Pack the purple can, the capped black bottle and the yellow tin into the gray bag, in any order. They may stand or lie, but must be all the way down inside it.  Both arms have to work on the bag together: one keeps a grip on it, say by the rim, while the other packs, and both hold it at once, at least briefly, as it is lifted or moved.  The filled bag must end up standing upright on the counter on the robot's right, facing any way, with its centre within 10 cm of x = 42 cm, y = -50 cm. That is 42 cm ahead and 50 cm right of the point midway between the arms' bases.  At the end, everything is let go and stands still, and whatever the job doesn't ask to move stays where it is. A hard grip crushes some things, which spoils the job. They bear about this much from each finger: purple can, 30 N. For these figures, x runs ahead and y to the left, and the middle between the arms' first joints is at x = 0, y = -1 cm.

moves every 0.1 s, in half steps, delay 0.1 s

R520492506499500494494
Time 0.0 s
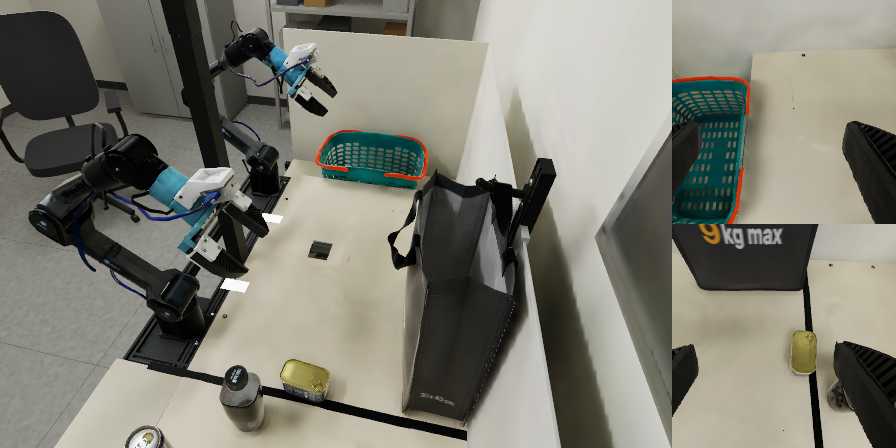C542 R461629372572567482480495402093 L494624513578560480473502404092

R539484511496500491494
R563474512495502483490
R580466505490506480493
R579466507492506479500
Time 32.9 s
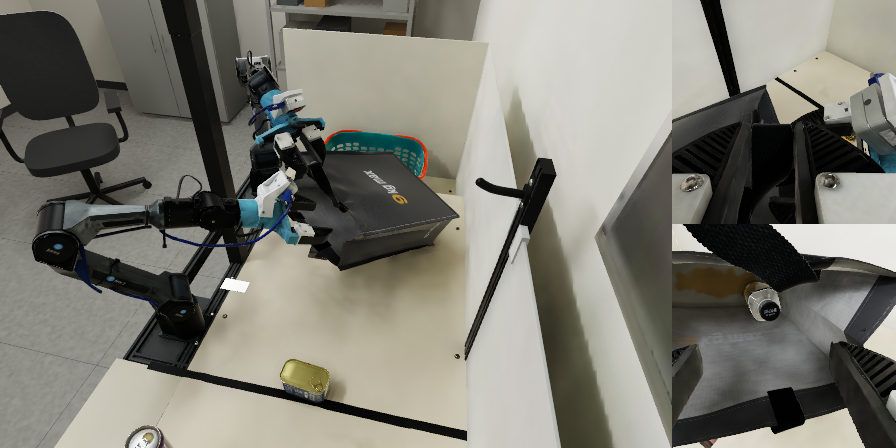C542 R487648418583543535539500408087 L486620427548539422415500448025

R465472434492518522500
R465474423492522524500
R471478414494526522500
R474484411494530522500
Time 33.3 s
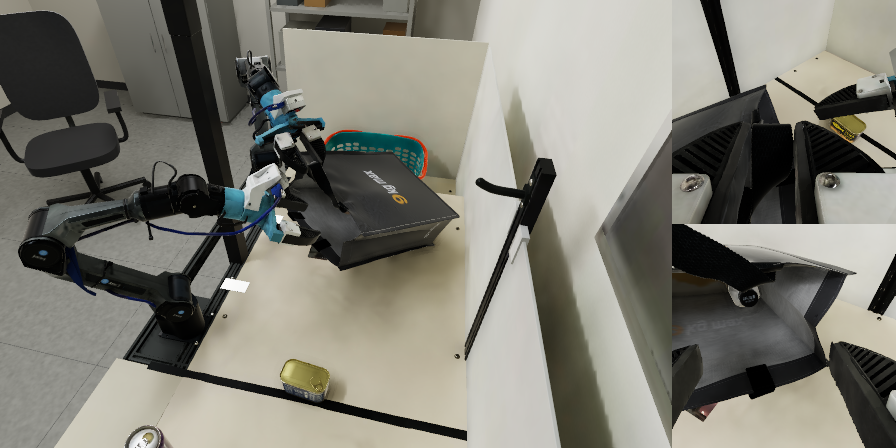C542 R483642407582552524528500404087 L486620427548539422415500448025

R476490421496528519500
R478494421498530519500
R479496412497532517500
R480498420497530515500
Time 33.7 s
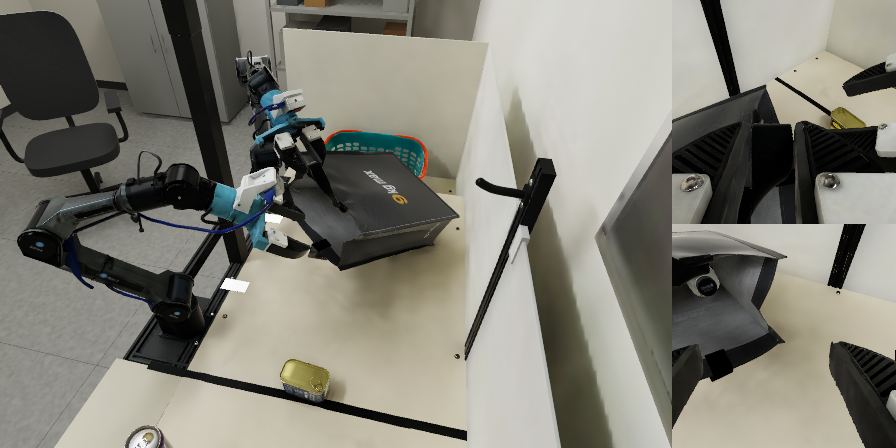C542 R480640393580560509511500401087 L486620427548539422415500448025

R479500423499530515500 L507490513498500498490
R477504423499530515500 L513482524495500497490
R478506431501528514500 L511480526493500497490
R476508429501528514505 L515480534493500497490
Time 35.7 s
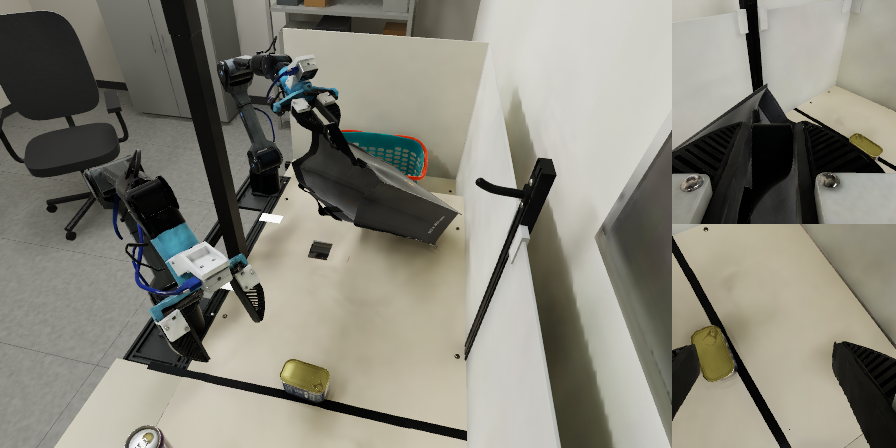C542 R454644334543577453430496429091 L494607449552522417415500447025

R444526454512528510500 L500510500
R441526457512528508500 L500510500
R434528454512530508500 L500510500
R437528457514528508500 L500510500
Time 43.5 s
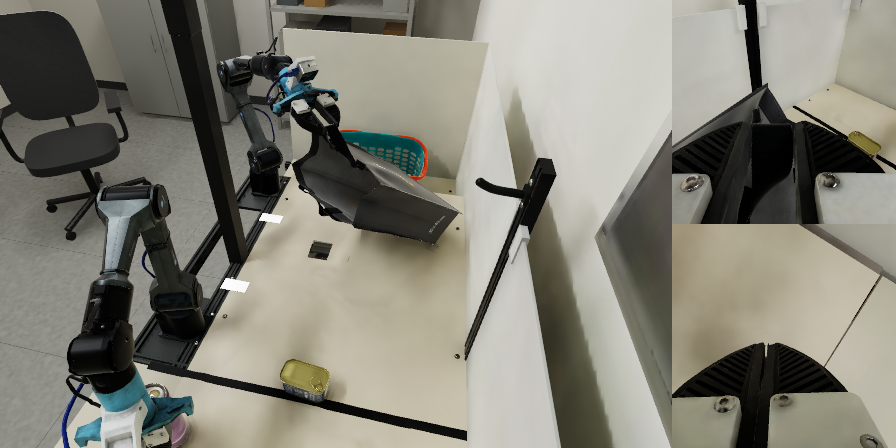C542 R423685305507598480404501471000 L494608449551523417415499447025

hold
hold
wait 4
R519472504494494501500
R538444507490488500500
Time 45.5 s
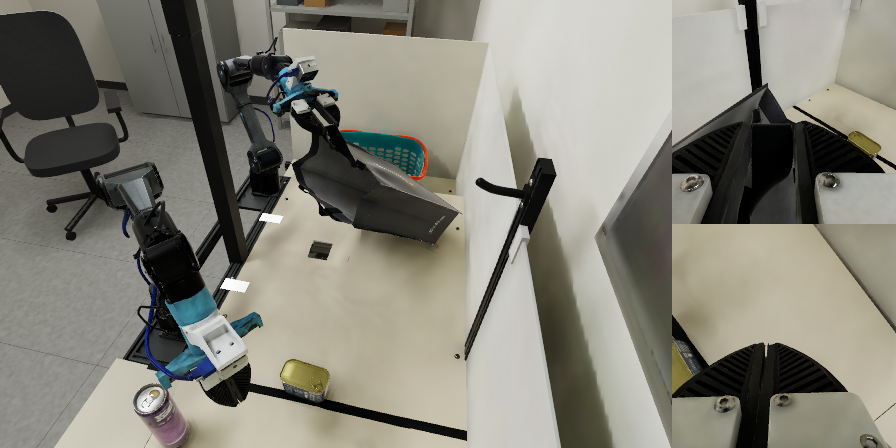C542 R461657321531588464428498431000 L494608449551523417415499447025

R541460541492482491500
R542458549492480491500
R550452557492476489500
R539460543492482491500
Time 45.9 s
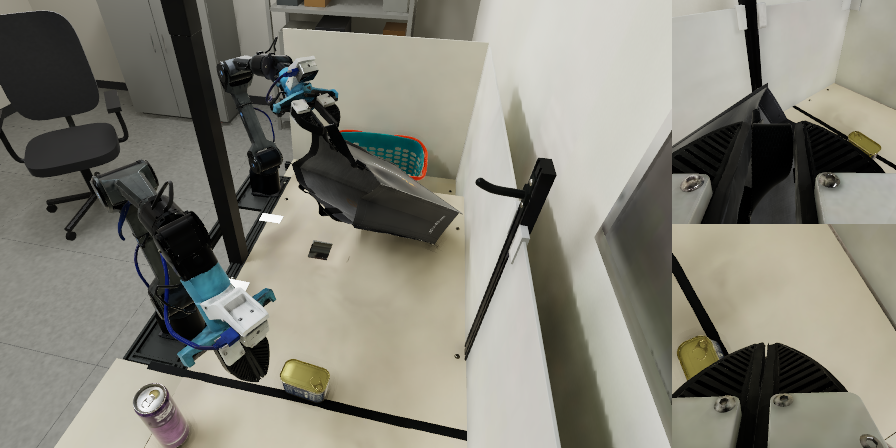C542 R469651328539585465436498423000 L494608449551523417415499447025

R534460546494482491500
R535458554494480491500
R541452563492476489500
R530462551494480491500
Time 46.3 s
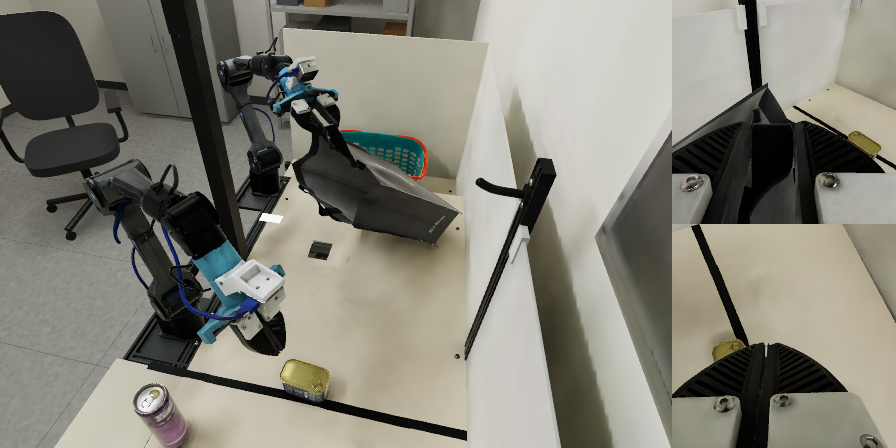C542 R476646337548582467446498416000 L494608449551523417415499447025

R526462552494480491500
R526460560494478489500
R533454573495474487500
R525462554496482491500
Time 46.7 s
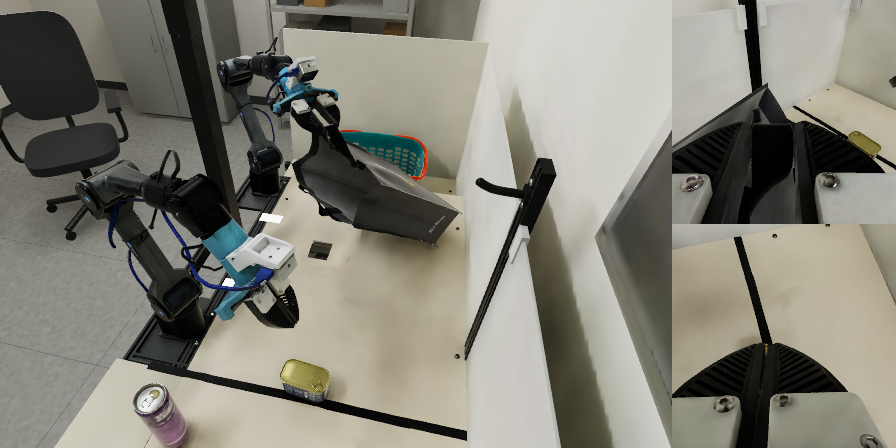C542 R481641347555578472458497409000 L494608449551523417415499447025

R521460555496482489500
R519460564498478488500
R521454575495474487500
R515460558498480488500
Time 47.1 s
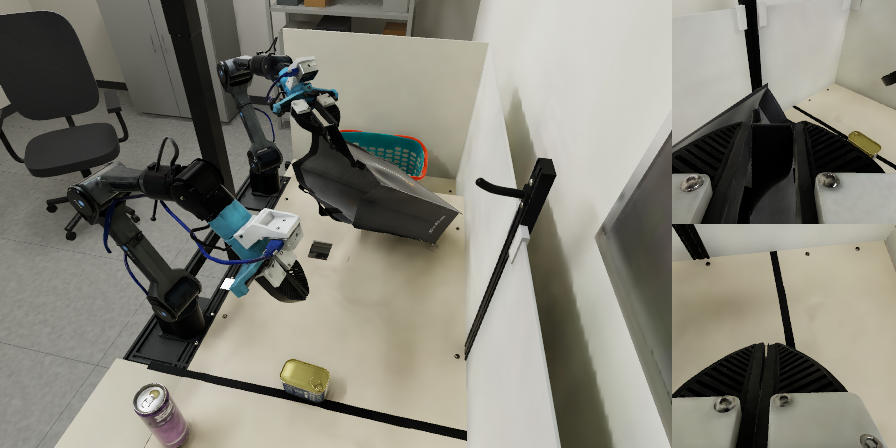C542 R484636357562575478469497405000 L494608449551523417415499447025

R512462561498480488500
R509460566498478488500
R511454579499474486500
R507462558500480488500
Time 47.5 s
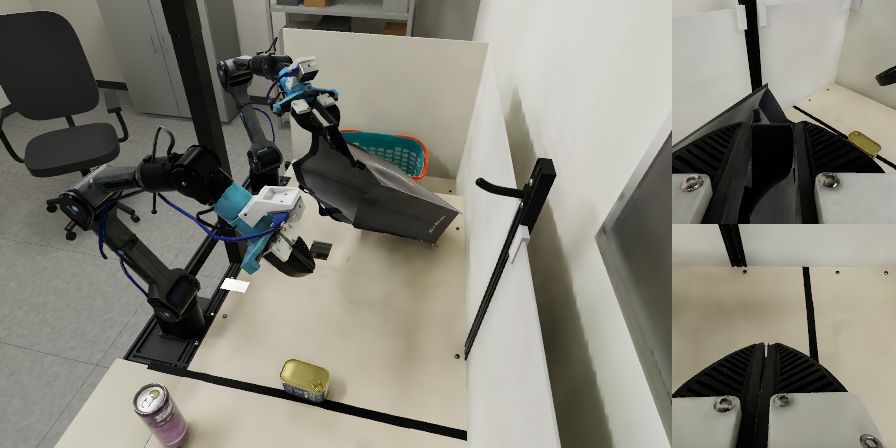C542 R487632368569571486482498402000 L494608449551523417415499447025

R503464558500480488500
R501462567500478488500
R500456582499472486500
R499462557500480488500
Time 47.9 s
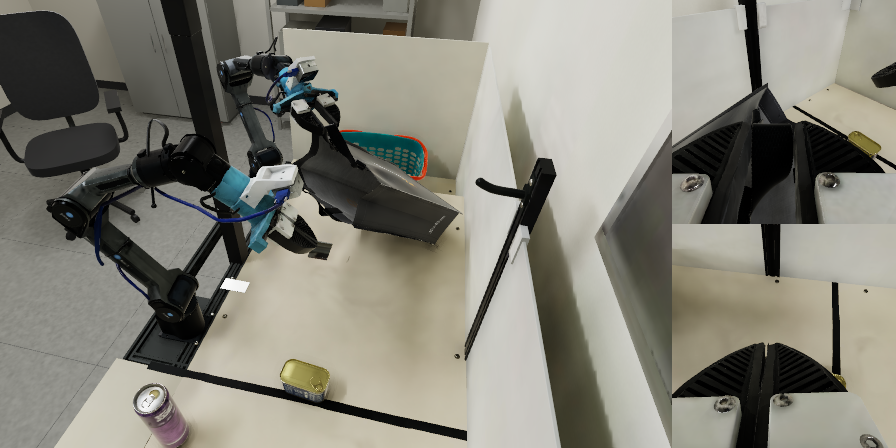C542 R487628380573568496496498400000 L494608449551523417415500447025

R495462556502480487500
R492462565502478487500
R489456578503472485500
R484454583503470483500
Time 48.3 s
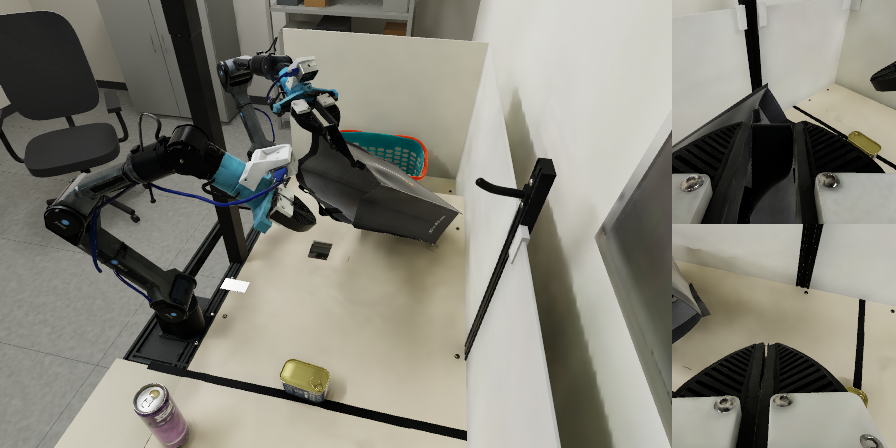C542 R485624391576565506509499400000 L494608449551523417415500447025

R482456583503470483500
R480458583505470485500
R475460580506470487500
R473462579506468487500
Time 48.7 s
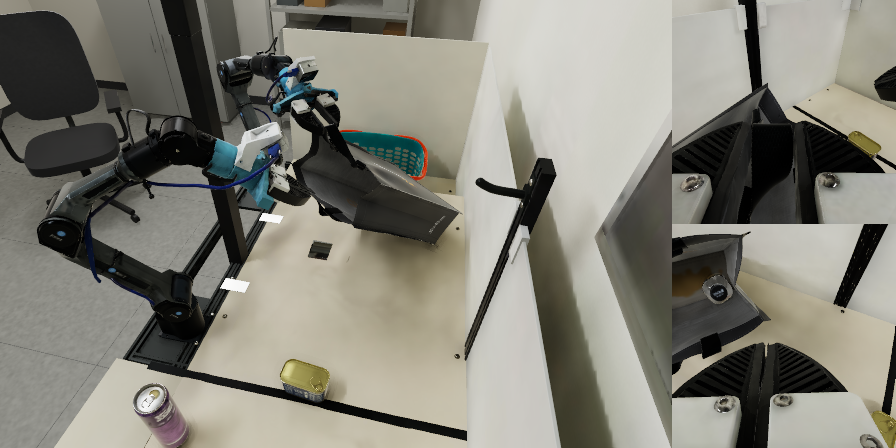C542 R482620405577560521527499404000 L494608449551523417415500447025

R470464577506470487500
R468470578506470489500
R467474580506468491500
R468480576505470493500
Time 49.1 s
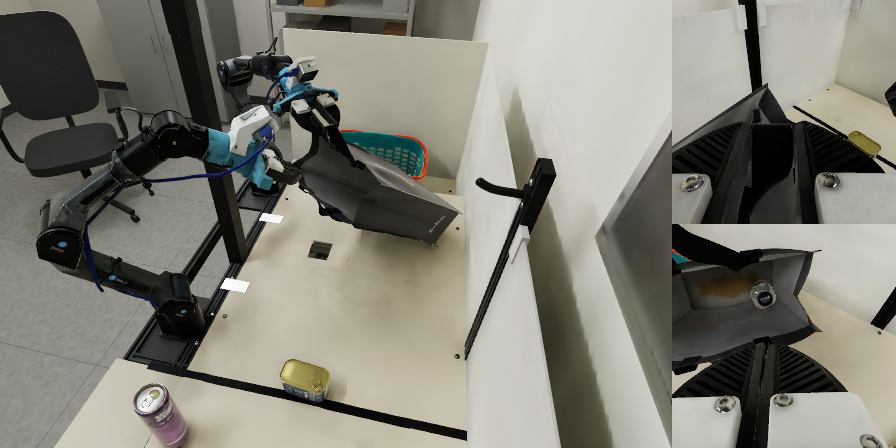C542 R476617418574556536544500410000 L494608449551523417415500447025

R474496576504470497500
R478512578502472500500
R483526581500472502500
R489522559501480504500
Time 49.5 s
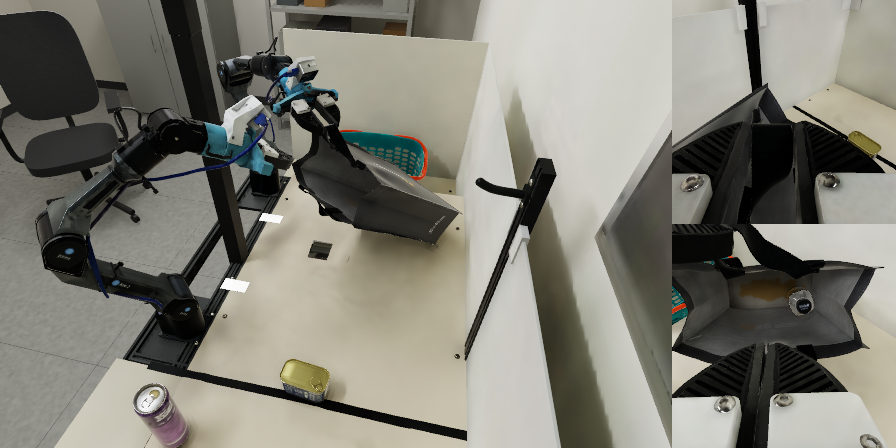C542 R471617430568554549559500419000 L494608449551523417415500447025

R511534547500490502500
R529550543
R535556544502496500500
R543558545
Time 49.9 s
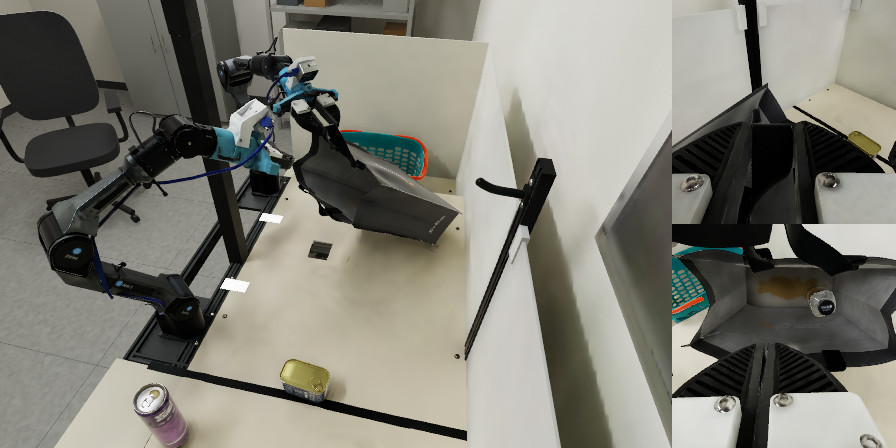C542 R473624437565555552562500422000 L494608449551523417415500447025

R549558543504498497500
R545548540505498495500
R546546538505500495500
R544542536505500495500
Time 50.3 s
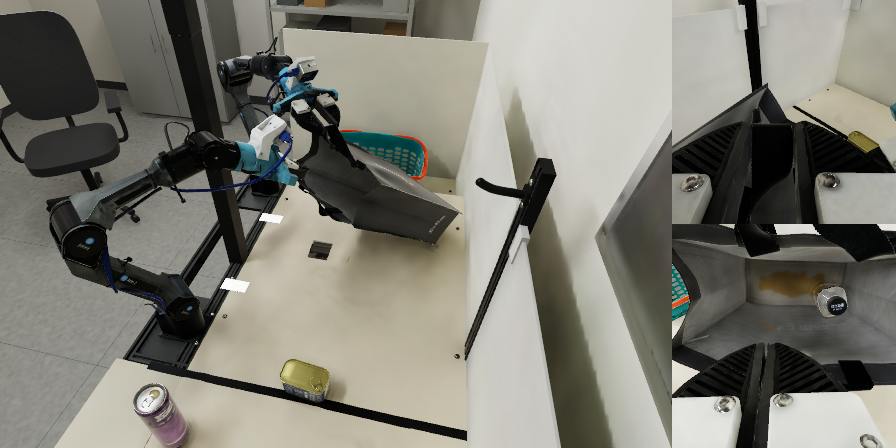C542 R480635443565555553563500422000 L494608449551523417415500447025

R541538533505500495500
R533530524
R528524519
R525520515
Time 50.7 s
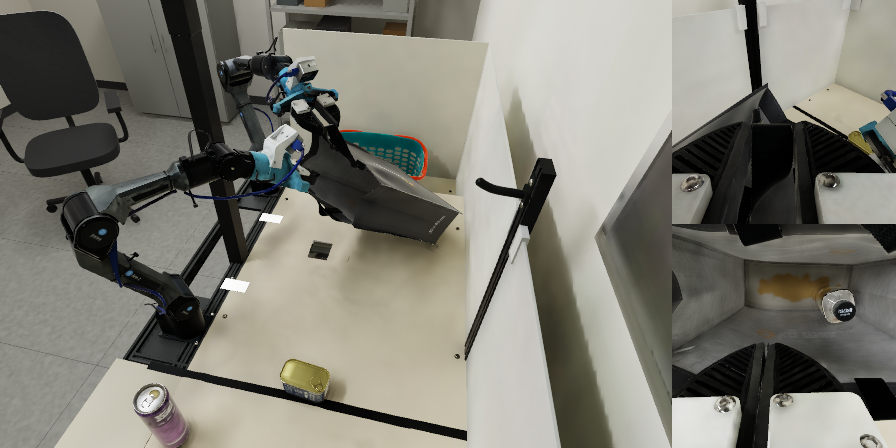C542 R485641447566553554563500423000 L494608449551523417415500447025

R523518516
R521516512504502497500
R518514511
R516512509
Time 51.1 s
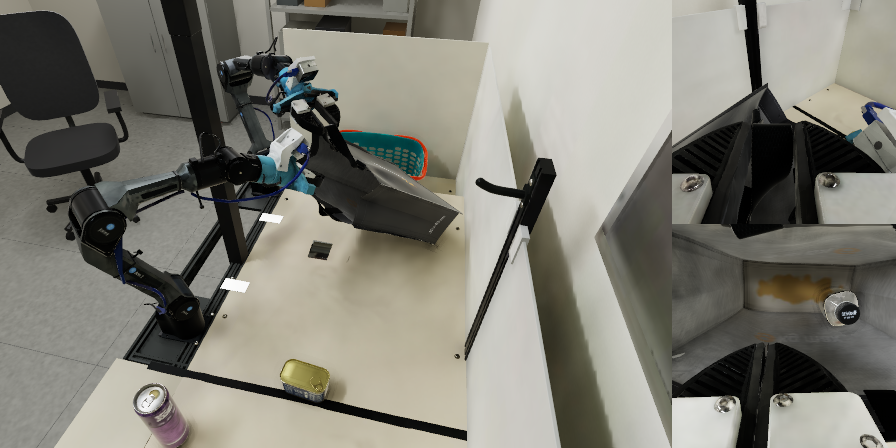C542 R488644449566551554563500422000 L494608449551523417415500447025

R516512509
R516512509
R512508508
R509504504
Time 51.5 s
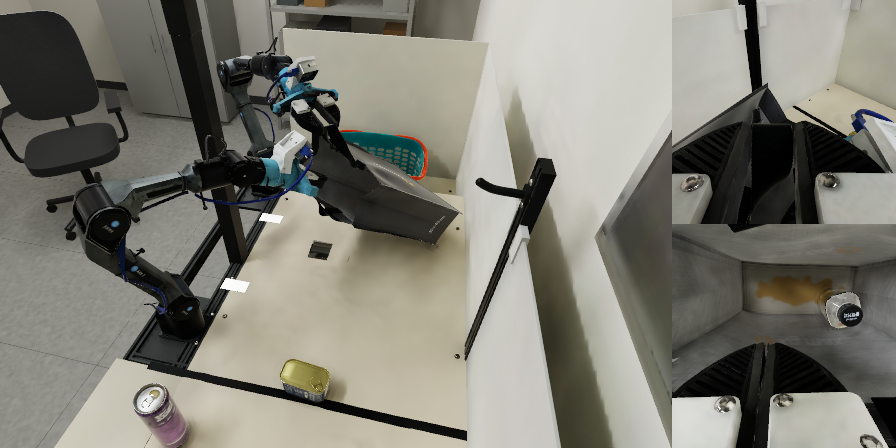C542 R489645451567551554563500422000 L494608449551523417415500447025

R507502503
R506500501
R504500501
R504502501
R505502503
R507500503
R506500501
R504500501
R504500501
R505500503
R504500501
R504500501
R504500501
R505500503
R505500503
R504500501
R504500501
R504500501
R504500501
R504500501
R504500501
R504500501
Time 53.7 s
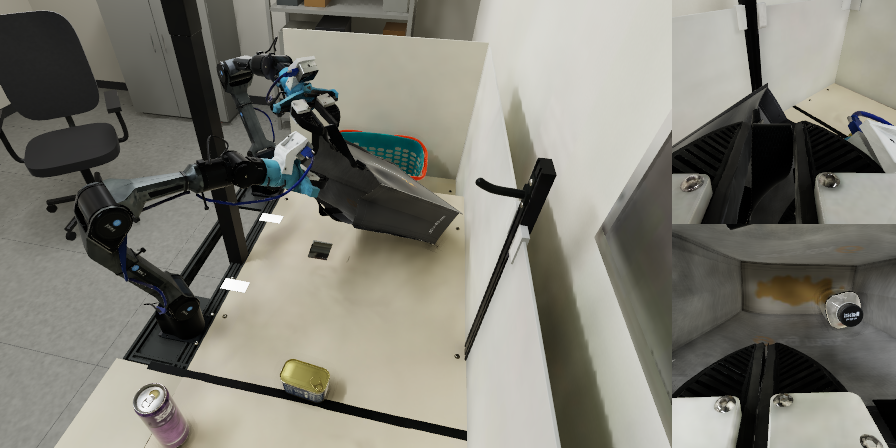C542 R490646451567551554563500422000 L494608449551523417415500447025

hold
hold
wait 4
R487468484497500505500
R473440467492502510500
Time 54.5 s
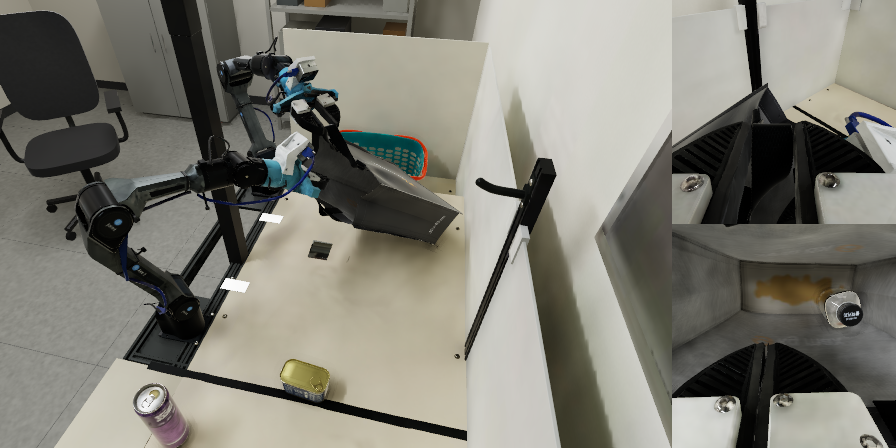C542 R490645451567551554562500422000 L494608449551523417415500447025

R474424430489510516514
R478418400487520517514
R491442392489524514530
R496468399491526514522
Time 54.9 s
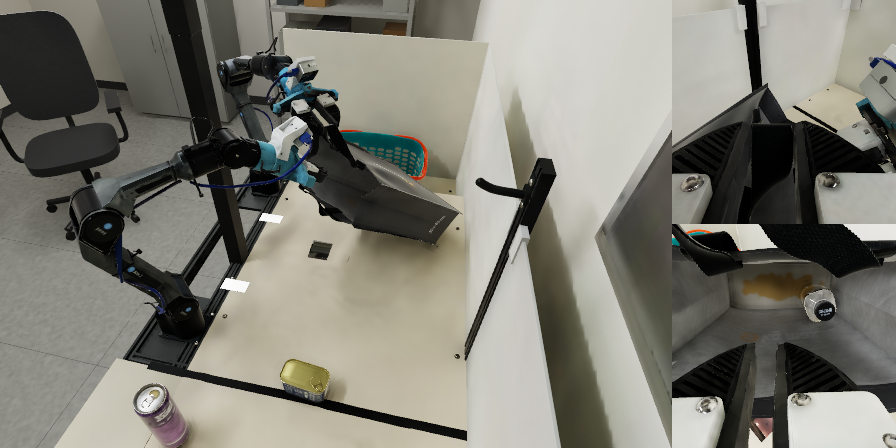C542 R489632439567559545555500417023 L494608449551523417415500447025

R501484402492526512512
R499492433496518509500
R497492431495518507517
R495492423497520505516
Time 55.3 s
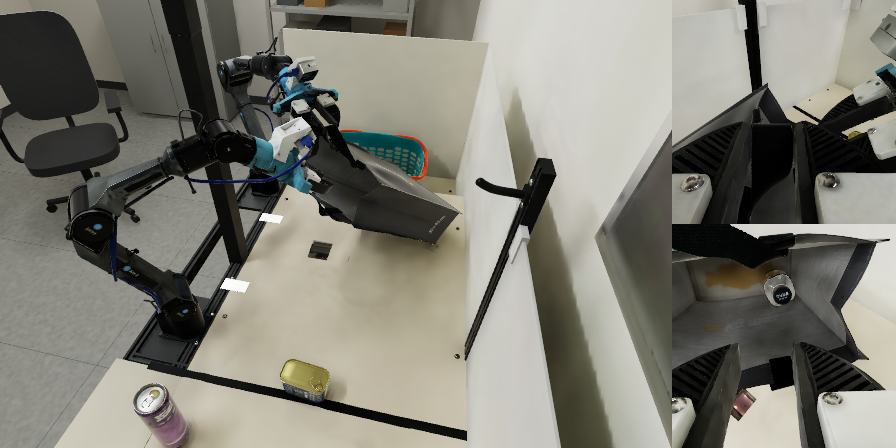C542 R491630426569564534544500410041 L494608449551523417415500447025

R497492411497524505509
R493492434497518505500
R489496435497518505514
R486500427497522505514
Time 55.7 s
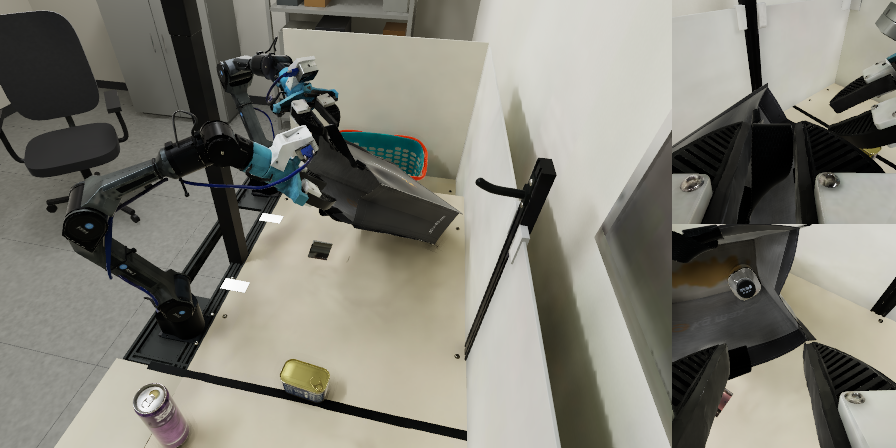C542 R492629414571566525533500406056 L494608449551523417415500447025

R485502411497526505508
R485502434499520504500
R481508434499520506513
R476514427497522507513
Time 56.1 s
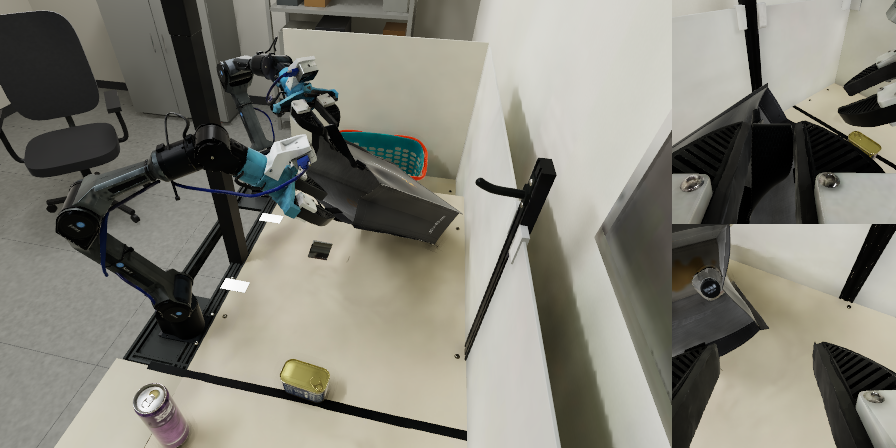C542 R492629401574566515520499402068 L494608449551523417415500447025

R471516416498526509507
R476514439497518507500
R472516440498520509512
R467518433498522509512
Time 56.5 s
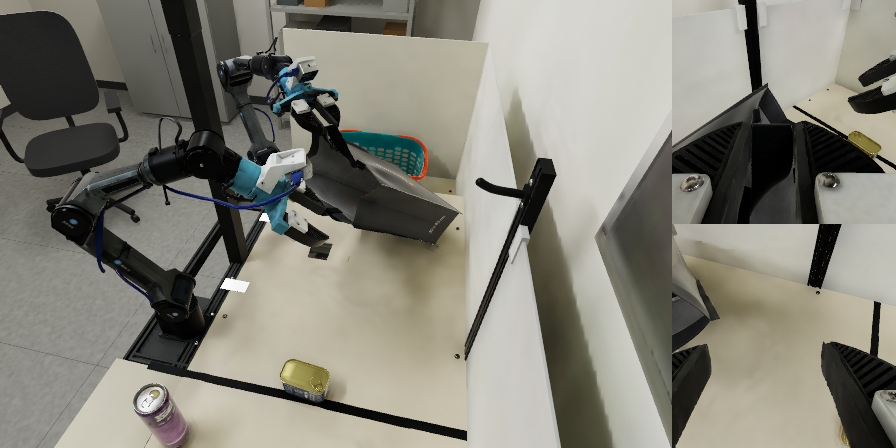C542 R491630390573568504507499400080 L494608449551523417415500447025

R460522420500528508507
R467518443499520506500
R463520446500520508506
R456522441500522508506
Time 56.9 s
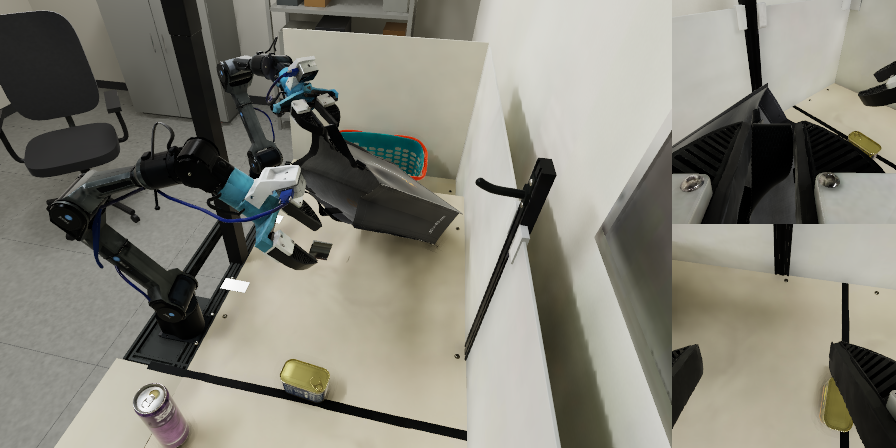C542 R487632378572569494493498400089 L494608449551523417415500447025

R449526428500528508500
R460520453500518508500
R457522455502520508500
R449524449502522508500
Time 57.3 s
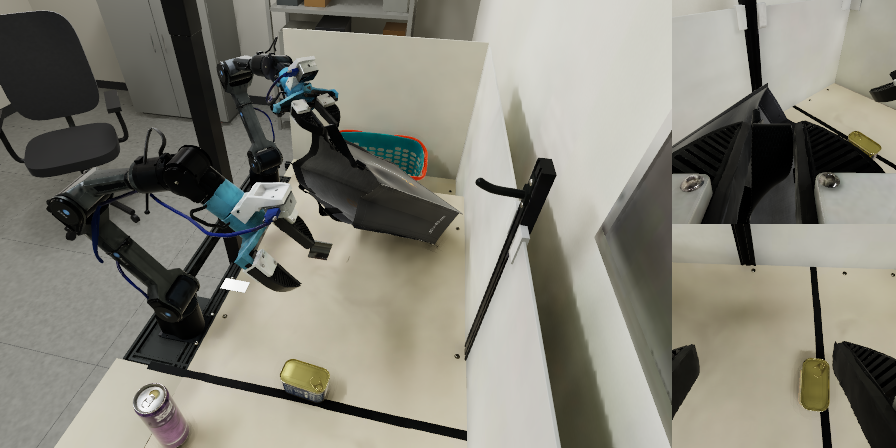C542 R482634367568571484479497402092 L494608449551523417415500447025

R441528440502528508500
R436532441502530510500
R434532444502530510500
R432532446502530510500
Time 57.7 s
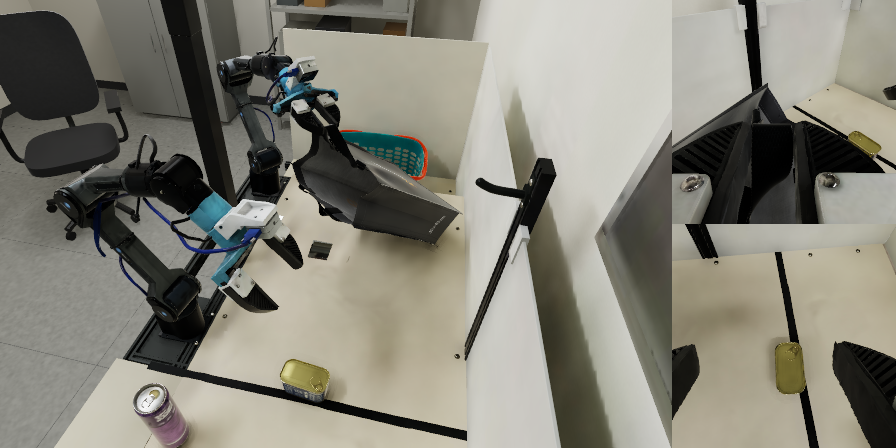C542 R474638356562573472462497407092 L494608449551523417415500447025

R429534449504530509500
R428534453504530509500
R431534460504528509500
R428534465506530509500
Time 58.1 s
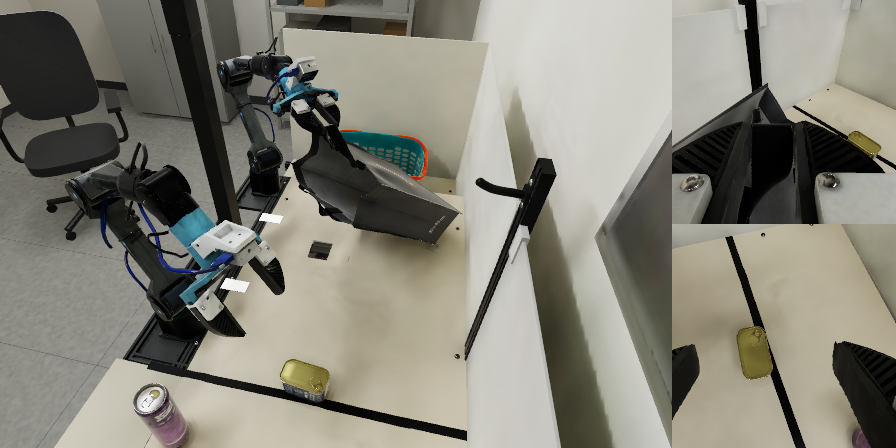C542 R464642346554575462446496416092 L494608449551523417415500447025

R424536466506530509500
R429534471506528509500
R428534475505528507500
R426536476507532507500
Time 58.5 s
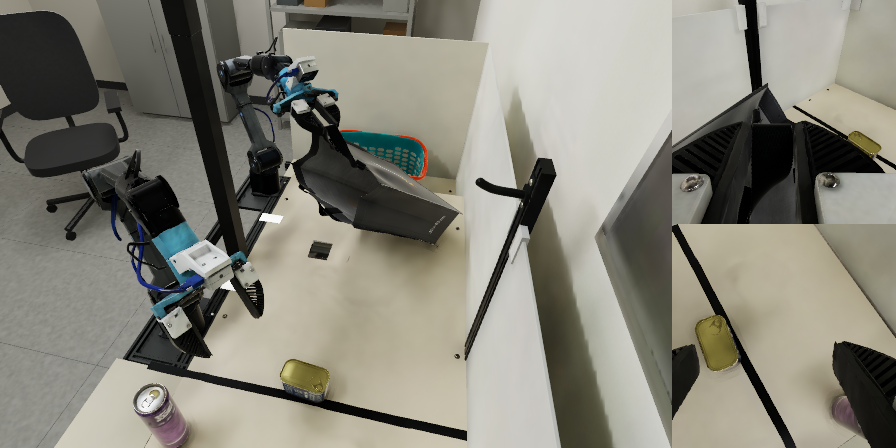C542 R453647338543578455432495427092 L494608449551523417415500447025

R433532481507528507500
R431532483509530506500
R425534482509532506500
R435530488509528506500
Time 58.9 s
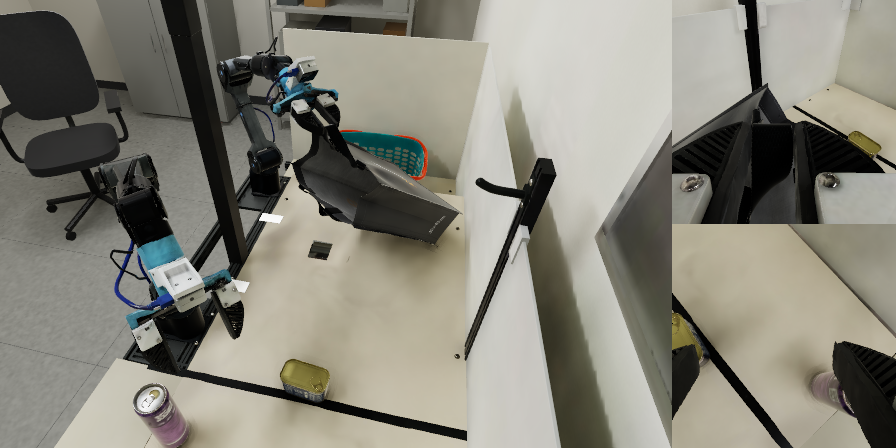C542 R441651332532580449419496442092 L494608449551523417415500447025

R433530489509528506500
R435528488509528504500
R437528488509528504500
R449524490509522502500
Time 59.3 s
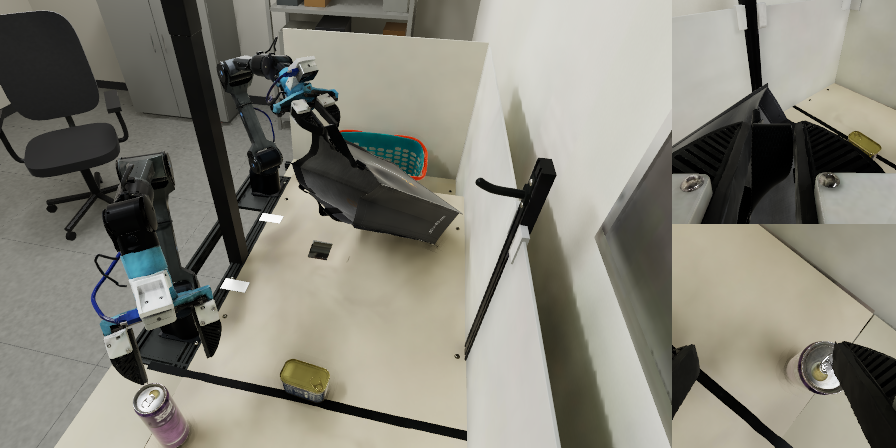C542 R430654328521582447410495457092 L494608449551523417415500447025

R460520492509518502500
R468516492508514500500
R476516494508510500500
R481514496506508501500
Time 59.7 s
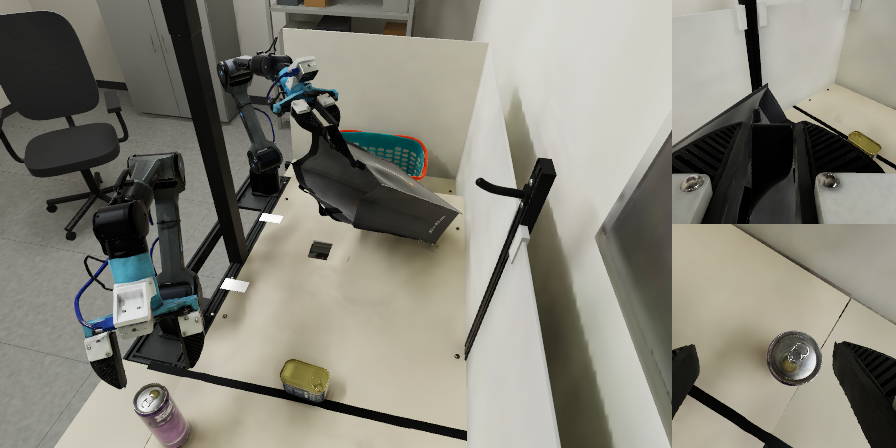C542 R424655326515583446406495466092 L494608449551523417415500447025

R485510497504506501500
R485510497504506501500
R485508495504506501500
R484508493504508501500
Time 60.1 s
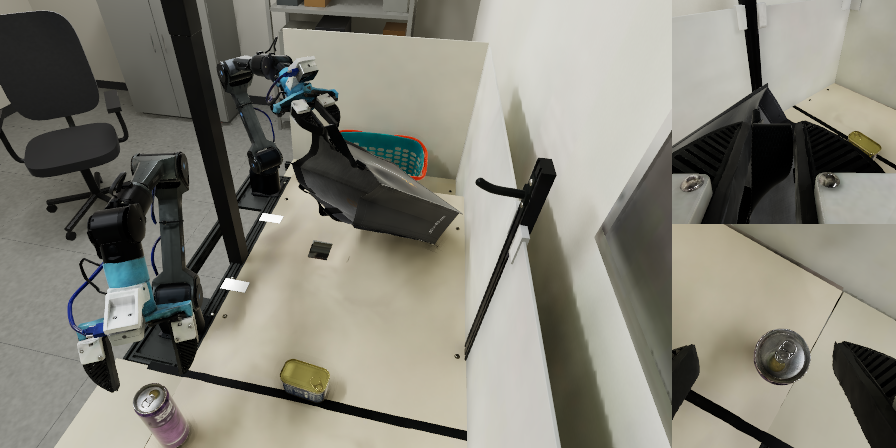C542 R421656325513584447405496470092 L494608449551523417415500447025

R491506496
R496502499
hold
hold
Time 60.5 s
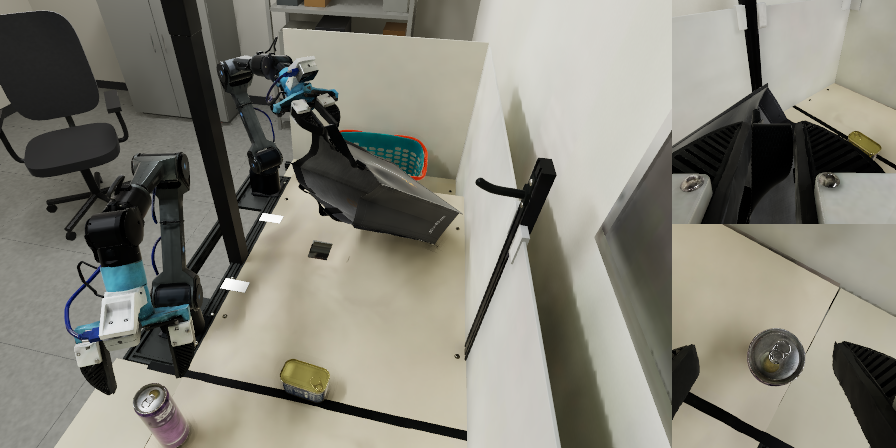C542 R421657324512584448404496471092 L494608449551523417415500447025

hold
R491532498513502502500
R487562494523502504500
R489562496521500504500
R494572499525500503500
R496578501527498505500
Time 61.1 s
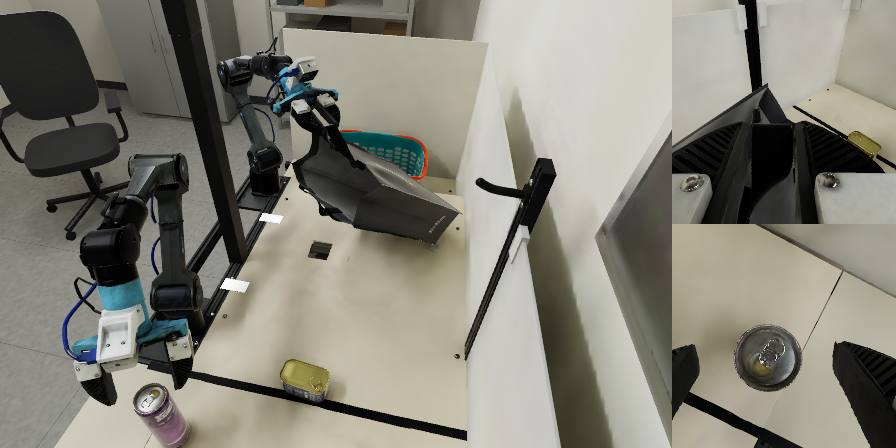C542 R419666323510590458404498473092 L494608449551523417415500447025

R498566502523500504500
R499562504521500504500
R499554504517498505500
R499550504517498503500
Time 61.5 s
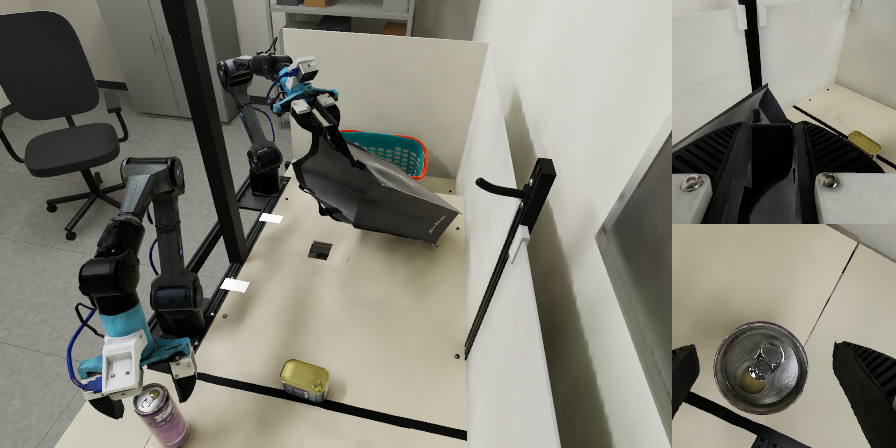C542 R419675322508595469404500473092 L494608449551523417415500447025

R501542506515498503500
R501530506511498502500
R501524506509500502500
R500524508509500502500
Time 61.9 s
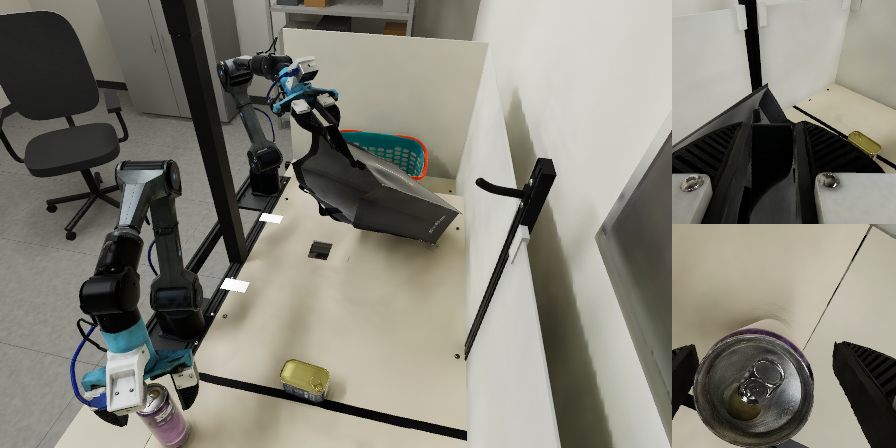C542 R419680321508596474404501473092 L494608449551523417415500447025

R500526508509500502500
R500528508511498502500
R502528508511498502500
R502524508509498502500
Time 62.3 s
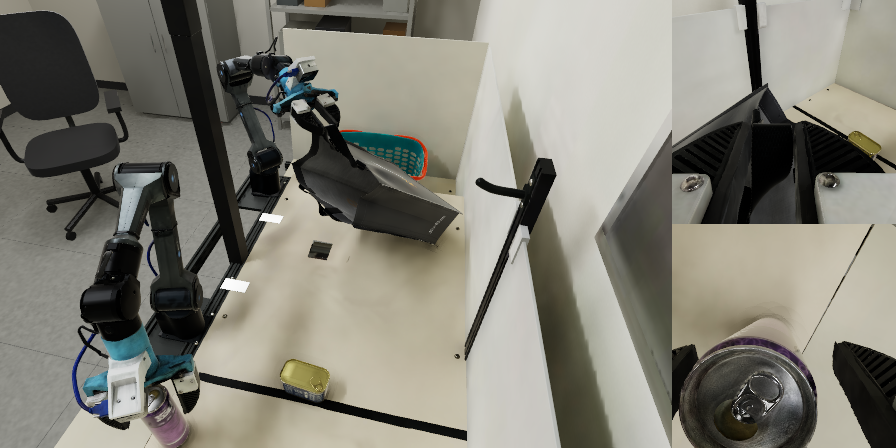C542 R419683321507597477404501474092 L494608449551523417415500447025

R500518510507498503494
R500512510504498501494
R500510510504498501488
R500508510504498501488
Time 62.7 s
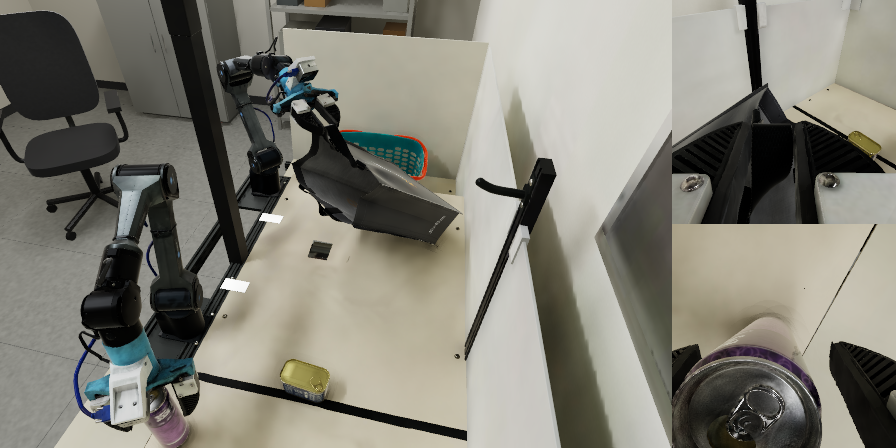C542 R419684321507597479404501473083 L494608449551523417415500447025

R500508510504498501488
R500508510504498501488
R500508510504498501488
R502508510504498501488
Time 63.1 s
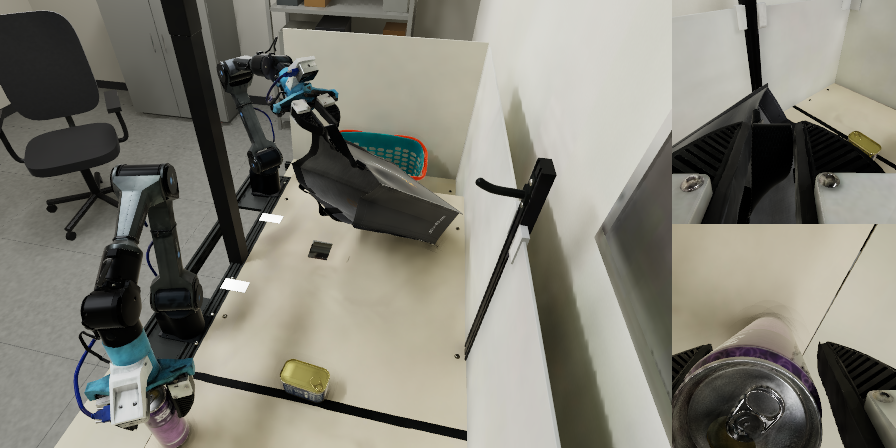C542 R419684321507597479404501473065 L494608449551523417415500447025

R502508510502498502488
R500506510502500502488
R500506508502498502488
R500506508502498502494
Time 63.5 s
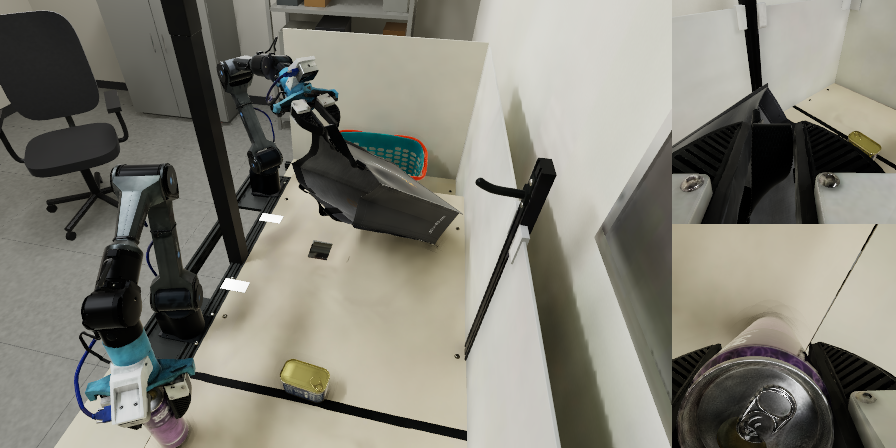C542 R419684321507598479404501473057 L494608449551523417415500447025

R500506508502498502494
R500506508502500502494
R500506508502500502504
R500506508
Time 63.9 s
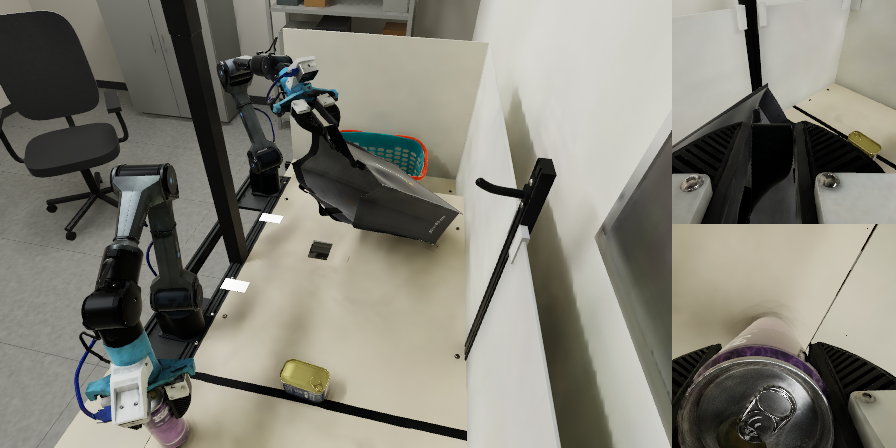C542 R419684321507598479404501473057 L494608449551523417415500447025

R500506508
R500506508
R500506508
R500506508
